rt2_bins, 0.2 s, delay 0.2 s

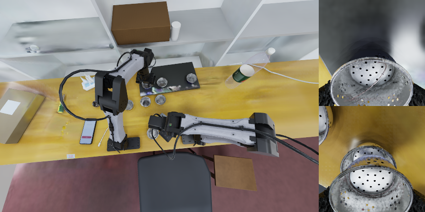R 50 -59 83, -2 -3 -100, 66 -75 1, 74. L 382 63 64, 0 0 -100, -22 -97 0, 74. Camera 0 0 700, 32 -1 -95, -9 -100 -2

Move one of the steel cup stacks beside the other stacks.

0 128 128 128 128 128 128 71 128 128 128 128 128 128 73
